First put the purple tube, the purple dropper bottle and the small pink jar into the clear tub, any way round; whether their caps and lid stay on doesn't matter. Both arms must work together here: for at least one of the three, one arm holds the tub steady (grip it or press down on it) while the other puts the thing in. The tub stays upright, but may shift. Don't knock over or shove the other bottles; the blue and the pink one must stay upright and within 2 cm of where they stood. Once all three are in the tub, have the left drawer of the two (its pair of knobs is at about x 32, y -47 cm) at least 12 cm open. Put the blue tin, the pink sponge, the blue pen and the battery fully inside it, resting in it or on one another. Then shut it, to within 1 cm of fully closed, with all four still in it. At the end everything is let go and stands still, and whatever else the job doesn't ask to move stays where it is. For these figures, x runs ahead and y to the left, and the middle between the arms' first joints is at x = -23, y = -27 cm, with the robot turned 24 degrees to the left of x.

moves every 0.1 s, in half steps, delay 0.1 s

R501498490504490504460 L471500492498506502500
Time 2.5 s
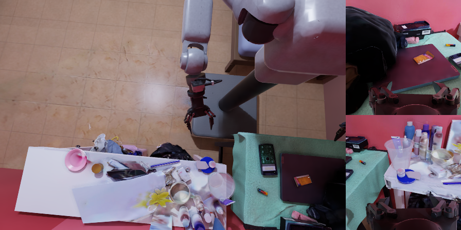C580 R534690263518556419402502480090e526624412 L691690248468556424408499538089e709650391

R502496480506482505460 L442500485498512502500
R501490468507478509463 L426498480496514502500
R501490468507476509482 L424498478496516502500e543504468
R501488468507474509493e412476439 L424498480496516504500e549502464
R498492478505486506500e438470459 L453498488496510502500
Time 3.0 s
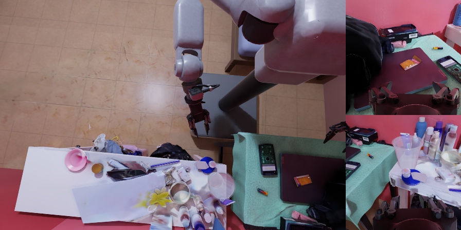C580 R535689257528562427407499463044e513623404 L675691244458554427413498549089e715652385

R500496482505484508500 L453500488496510502500
R502498480507480507500 L440500483496512502500e537510461
R499494470509476509500 L426498480496514504500e544512448
R501490468509476509500e429464426 L424500482496516504500
R501488466507476509500e433458423 L426502480496516504500
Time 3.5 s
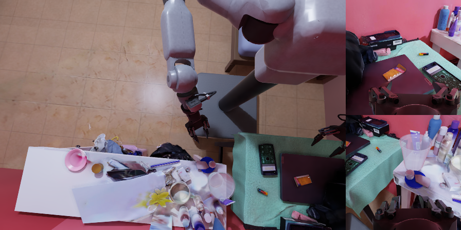C580 R535687252535569436414496448044e499618391 L659690240449550430418497558089e723654376

R504494472509476509500 L428502480496514502500
R500498482505486506500 L457502488498508500500e530506455
R500494480505484506500 L455500488498510502500e534502449
R502494478507480507500e464470435 L440502485498514502500
R499492466507478511500e459468419 L426500480496514504500
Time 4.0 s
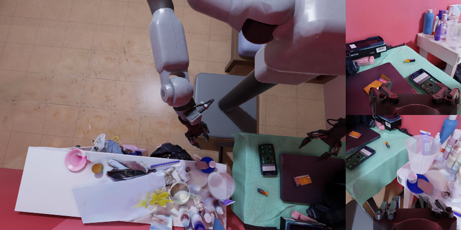C580 R536686247541574447424495435044e489613377 L645691236441548435425497566089e729659363

R504498482506484505500 L457502486498508502500
R502496480506484505500 L457502488498510500500e520506448
R500494476507482507500 L442502483498512500500e522510432
R501490468507478509500 L428500480496516502500
R502494478505486506500 L457502490498510502500
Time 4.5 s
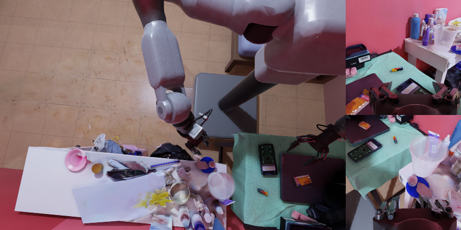C580 R537685242544580459436496423044e482608362 L630691232433545441432497574089e730664349

R502494476503486506500 L459502488498508502500
R502496478507480507500 L440502485498512502500e497518438
R501492470507476507500 L426500480496514504500e493520422
R502492476505486506500 L459502486498508502500
R502496480505486506500 L457504488498508502500
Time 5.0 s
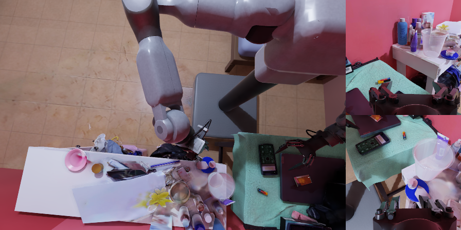C580 R537685238545584470448497415044e479606348 L618691229427542446439497579089e728669335

R504498482507480507500 L440502483496512502500
R504498474507478507500 L426502480496516502500e478520428
R506496479502486504500 L457500486498510502500e495504446
R510510477502492504500 L457500488498508502500
R516524475502492504500 L442504485498512502500
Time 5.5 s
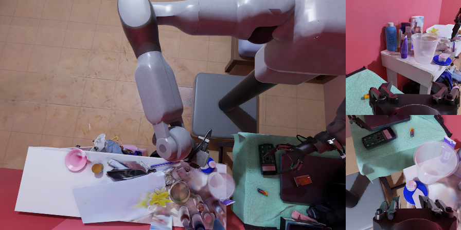C580 R538685234545587479459499409044e479604336 L605691226422540452447498585089e724673323

R521532470504488504500 L426500480496514502500
R515522483504492502500 L458502484496508500500
R507508493 L457502488498510502500e488500453
L442506483498512502500e479502440
L430502478496514502500
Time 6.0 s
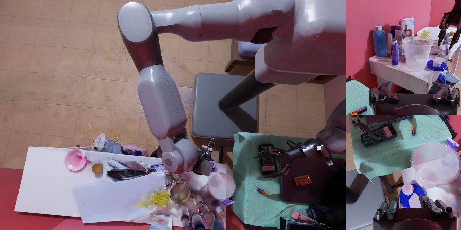C580 R540689230544588483464500407044e479603328 L590692222416537459456499590089e717676312

L455502488498510502500
L459508486498506500500
L444512481498508500500
L432510482498510502500
L460508483498506502500
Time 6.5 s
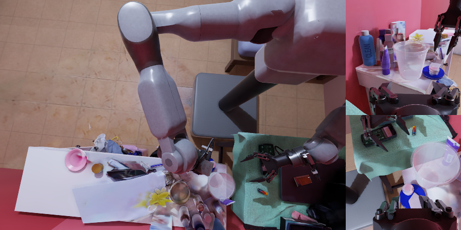C580 R540689230544588483464500407044e479603328 L576693218413535466464500593089e709678301

L469512487e481496471
L469512487e481498471
L467508487
L473508488
L479508490
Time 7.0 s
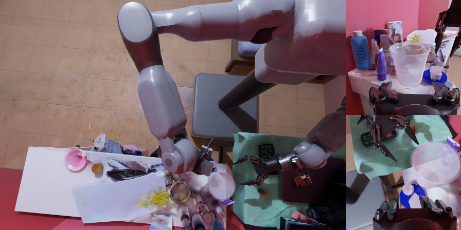C580 R540689230544588483464500407044e479603328 L568695216412534467465499594089e703678295

L483506491
L487502493
L489502493
L489502493e499494484
L487502493e498492482
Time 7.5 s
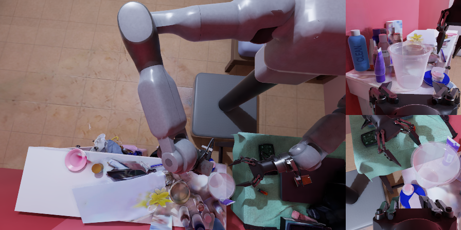C580 R540689230544588483464500407044e479603328 L565697215412534467465499594089e700678293

L490502495
L496504496
hold
hold
hold
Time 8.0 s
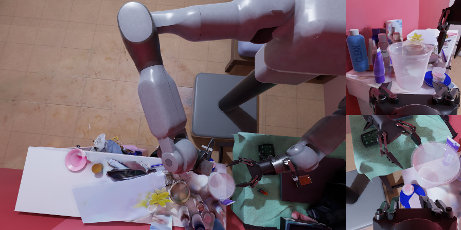C580 R540689230544588483464500407044e479603327 L564697214412534467465500594089e699678292

hold
R512520495
R523538490
R527550492
R528550494
R522542494
R520536496
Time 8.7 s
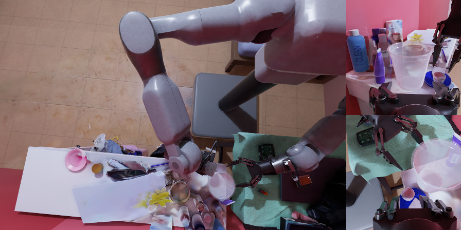C580 R546699228544588483464501407044e480604322 L564697214412534467465500594089e700678291

R514526495 Le507492489
R510520497 Le509490487
R504510498498500502474
R500504500498500502474
R500500500500500500482
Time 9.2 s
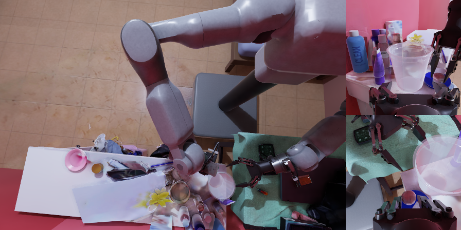C580 R548703227544588483464500407031e480604319 L563697214412534467465500594089e700677290

R498500500500502500488
R498500500500502500488
R498500500500500500488
R490486503 L481506490
R484470505 L462512481
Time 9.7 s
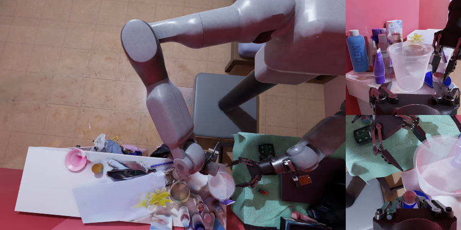C580 R548703228544588484465501407031e480604320 L563698213412534467465500594089e699677289

R472448504 L452516480
R468432507 L456518482
R472440502 L469516487
R490440495 L473512488
R503440494 L475512488e482492479
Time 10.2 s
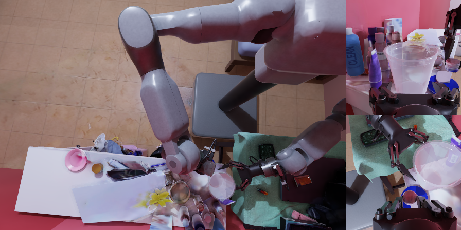C580 R543692230544588484464501407031e479603326 L554700210412534467465500594089e691677285

R509440489 L475510490e484490477
R507450491 L479508492
R505466494 L486506497
R509474493 L492502499
R511478493e501484494
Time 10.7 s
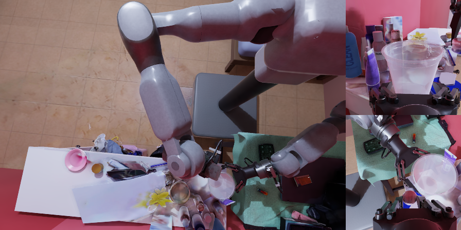C580 R545681229544588484464501407031e479601326 L549703208412534467465500594089e688676282

R513478493e501482492 Le505490488
R509482493 L496498502e507488485
R507484493
R508488495
R508488495
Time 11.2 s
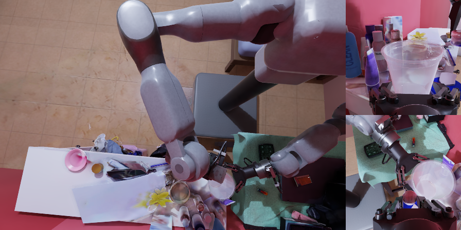C580 R547677228544588483464501407031e480599325 L549703208412534467465500594089e689675280

R510486497
R510488497
R506492497 L500500500500500500478e505492490
R502496498 L500500500500500500478e505492490
R502496498 L500500500500500498485
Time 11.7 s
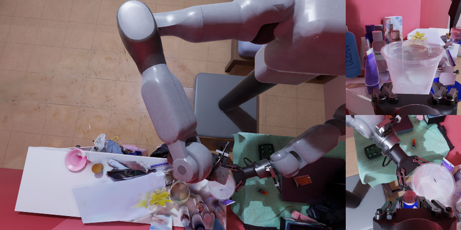C580 R548676227544588484464501407031e480599324 L549702207412534467465500594081e689674279

R502496498 L500500500500500498488
R502496498 L500500500500500500488
R502496498 L500500502500500500488
hold
hold
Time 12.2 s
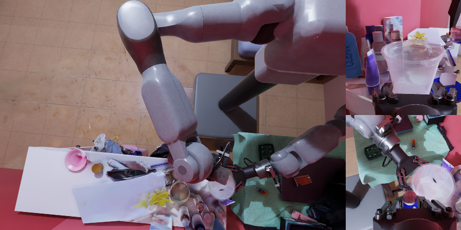C580 R548675227544588483464500407031e480598322 L549702207412534467464500593081e689674279

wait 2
R501500484500490504490
R499500468501480510490
R500502448501472514490
R501502440503468516490
R501506438504466518490
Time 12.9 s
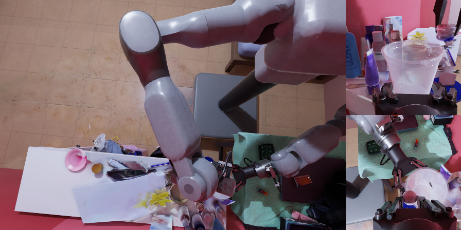C580 R548675219540591492481499402031e484594310 L549702208412534467464500593081e690673279

R503510440504464520490e555452393 Le505492490
R510528453503474514490e549464415 Le507490487
R513538463501484510490
R515558483503494506490
R518572496
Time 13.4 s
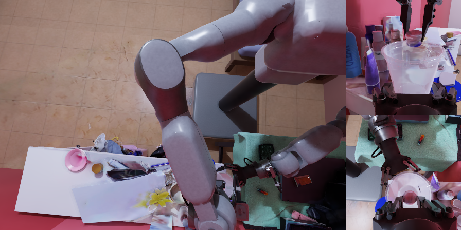C580 R551681208531595499501499400031e493589292 L549702208412535467464500593081e690672278

R518578504
R519578506
R517562507
R511548507
R508538503
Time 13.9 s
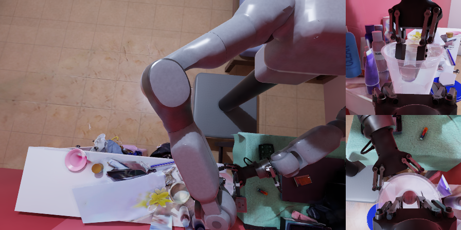C580 R556696208531595500501500400031e495593287 L549702208412535467464500593081e691672277

R508538503 Le505490490
R504526504500500500514 Le505490490
R498512502500498500507
R496504502
R494504503
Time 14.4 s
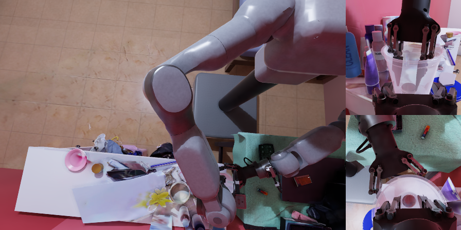C580 R557700208531595500502499400038e496595285 L549702208412535467465500594081e691671276

R494504503
R494504503
R486480501
R480456502
R475434494
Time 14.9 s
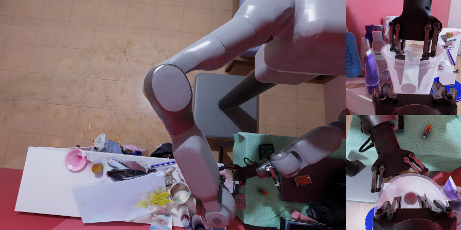C580 R555697209531595501502500400037e496593286 L549702208412535467465500593081e691671276

R476428496
R483444493
R483442489e499468512
R479436490e503462510
R481446488
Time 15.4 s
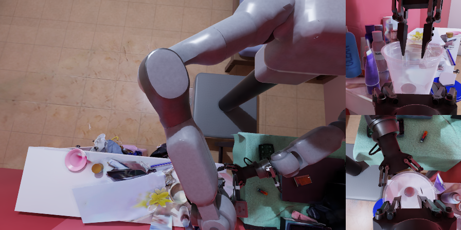C580 R551684209531595501502501400037e495588289 L549702208412535467464500593081e691671276

R493466462497496512505 L509500507
R499478440498488522505 L519502514e526496504
R508484451497490516500 L515502515e522496502
R510492451497490516500e556466449 L505502512
R503498446498490518500e565466444 L499500506
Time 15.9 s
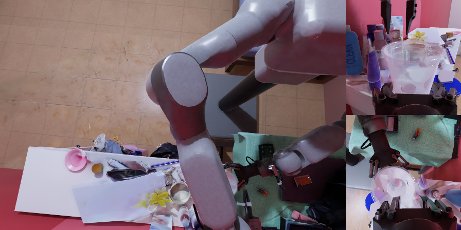C580 R550677200521598501507499400041e502581282 L552702209412534466464500593081e694671276

R509494439498490520500
R509496463499494512500
R506500471499494510500
R500500474499494510500
R504500472499494510500e544480474
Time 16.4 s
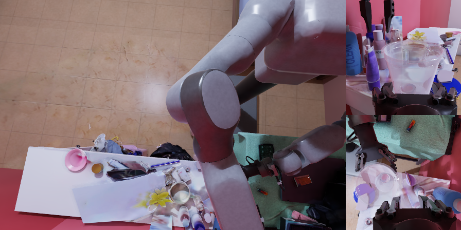C580 R550676189508600500514499401041e514577272 L552702209412534466464500593081e694670276

R504500478499496508500e542480478
R500498478499496508500
R502496482499498506500
R503500486500498504500
R501502488500498504500
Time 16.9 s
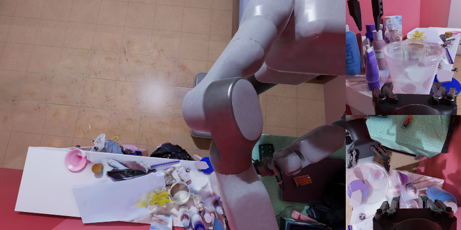C580 R551676184503600500517499402041e522574268 L551702209412534467464500593081e694670276

R499500486500498504500e529486487
R501500488501498506500e531482489
R497498490499498506500
R501498494
hold
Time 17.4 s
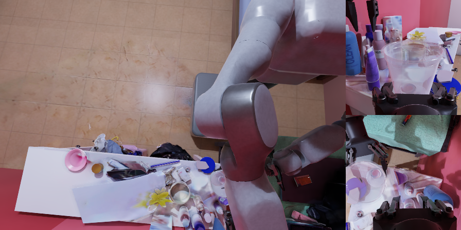C580 R551676182500600500519500402041e526573266 L552702209412534467464500593081e694670276

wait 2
R500524498
R500548498
R500566502
R500568504
R500558502
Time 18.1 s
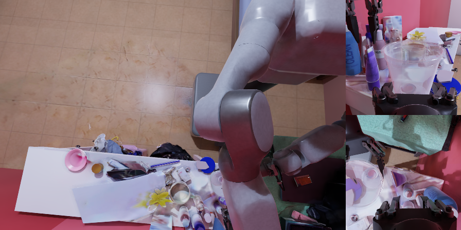C580 R552686182500600499519499402041e526577264 L552702209412534467464500593081e694670276

R498548502
R500534500
R500526502e509504493
R500514500500500500473e508496497
R498504500500500500473
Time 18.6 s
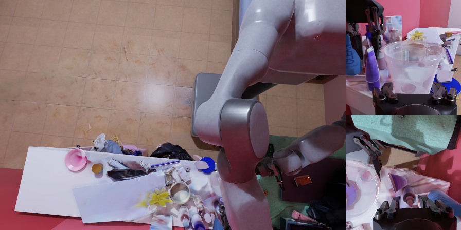C580 R551694182500600500519500402035e527580262 L552702209412534467464500593081e694670276

R500498498500500500481
R500498498500500500488
R502498500500500500488
R502500502500500500488
R502482502
R500464500
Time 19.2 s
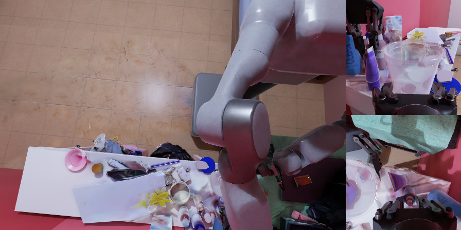C580 R551693182500600500519500402028e528579263 L552702209412534467464500593081e694670276

R500432498
R500412498
R502394500
R504386502
R504402502
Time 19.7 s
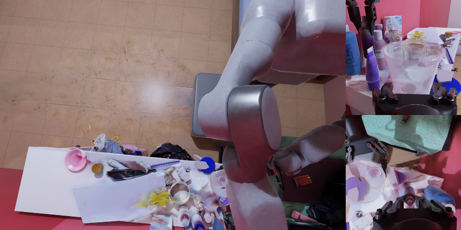C580 R551673183499600501519501402028e528571266 L552702209412534467464500593081e694670276

R504422502e512450519
R502458502e511468511
R496482500
hold
hold
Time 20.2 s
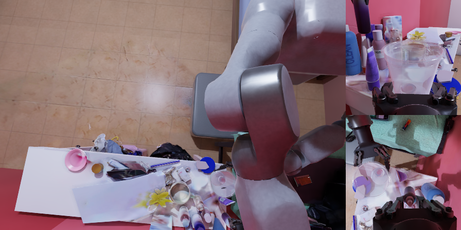C580 R552663183500600500519500402028e528563270 L552702209412534467464500593081e694670276

hold
R499500532
R499500560
R498498546
R496498549
R497500560e476464544
R500498566e478462546
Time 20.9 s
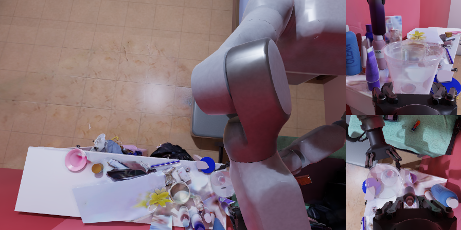C580 R552663194500600500519500402028e523559276 L552702209412534467464500593081e694670276

R497514560
R499534558
R498530542
R498540518
R500558500
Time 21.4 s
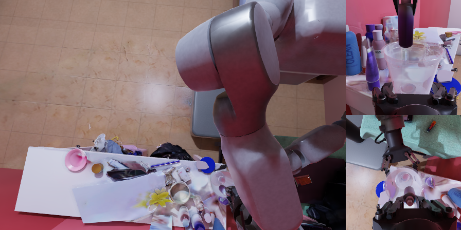C580 R552669206500600499519499402028e517556282 L552702209412534467464500593081e694670276

R499556506
R499560506
R500566500
R498552504
R499538506
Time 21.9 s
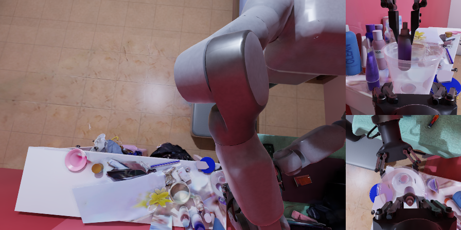C580 R551683207500600500519500402028e517561279 L552702209412535467464500593081e694670276

R500532500
R500538502
R500538502
R500524500500502500514
R500508500500502500510
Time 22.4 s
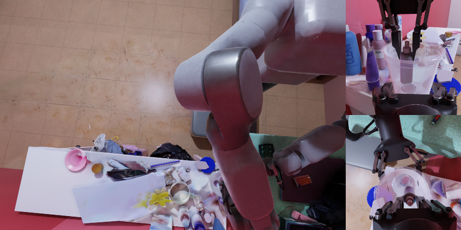C580 R552691207500600500519500402029e517564276 L552702209412535467464500593081e694670276

R500500498500500500508
hold
hold
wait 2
R500476498
R500450498
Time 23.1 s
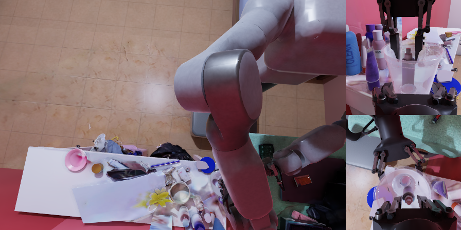C580 R551690207500600501519501402037e517564277 L552702209412535467464500593081e694670276

R503426490500500498485
R509420483500498496485
R516440458499488492489
R522466448501482488500
R518486452501484490500
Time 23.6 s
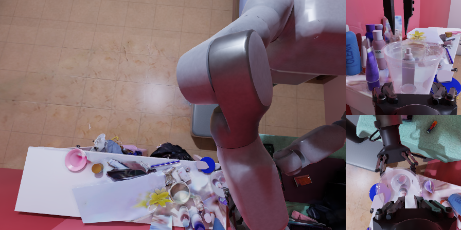C580 R554675201505600502526500404023e519561278 L552702209412535467464500593081e694670276

R515494465501488492500
R516494471501490494500
R514496475501492494500
R512498479501492494500
R509498485502494496500
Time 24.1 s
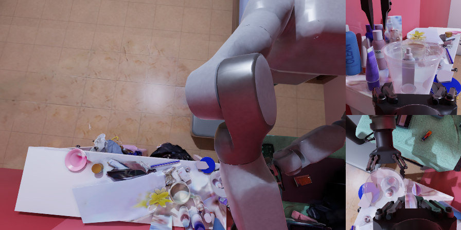C580 R556674194510599504535500406023e522564273 L552702209412535467464500593081e694670276

R509498487502496498500e521498486
R511498487502496498500e523496488
R505498488502496498500
R503498490502496498500
R503500492
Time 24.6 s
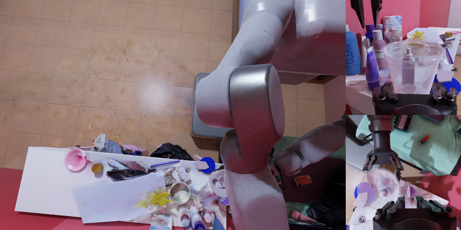C580 R557673191512599506539500408023e525565270 L552702209412535467464500593081e694670276

R506500495
R506500499
hold
hold
hold
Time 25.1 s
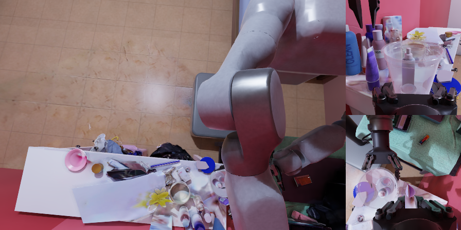C580 R558673190512599506539500408023e526566269 L552702209412535467464500593081e694670276

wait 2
R502520504500498498500
R506540505
R505552508
R503552508
R501542506
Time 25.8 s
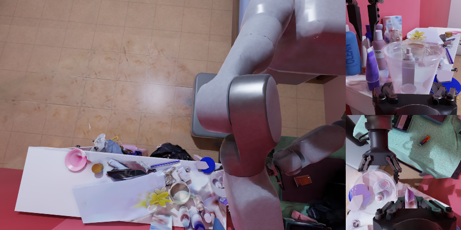C580 R560680191514599505540499408023e526568268 L552702209412535467464500593081e694670276

R501536506
R498526502
R498522504
R498512502500498502478e508496497
R498506502500498502478e508494497
